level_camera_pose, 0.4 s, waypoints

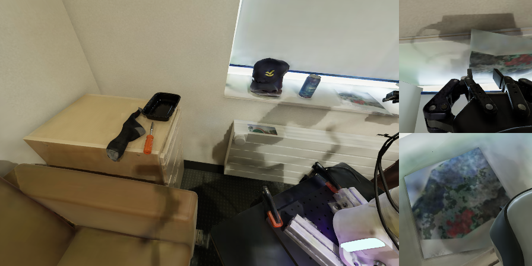R 1027 394 736, 15 71 68, -97 -1 23, 45. Camera 489, 3 67 74, 100 -4 0
R757598434515571568403499523045

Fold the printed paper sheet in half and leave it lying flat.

R762605436521569570404500528044
